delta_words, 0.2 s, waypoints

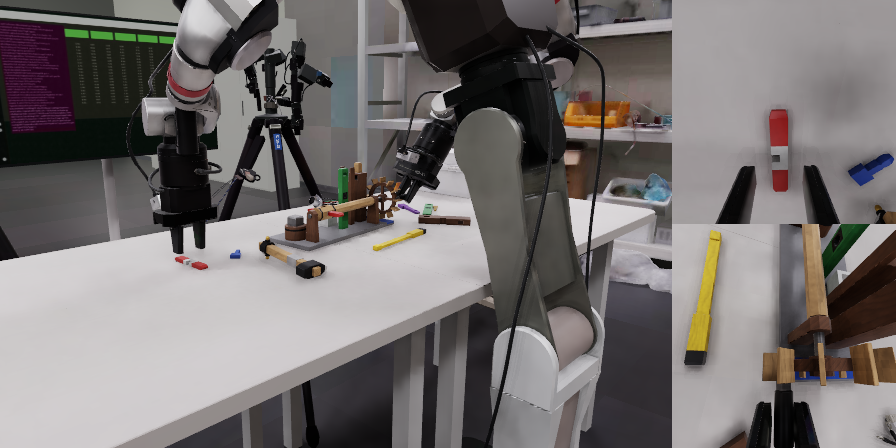R 169 247 1304, -51 81 -28, -74 -24 63, 15. L -280 277 978, 0 100 0, 67 0 74, 35. Camera 316, 0 24 97, 100 0 0

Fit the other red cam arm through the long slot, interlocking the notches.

R right 0 close 6 L down 14 away 1 tipaway 0 close 7
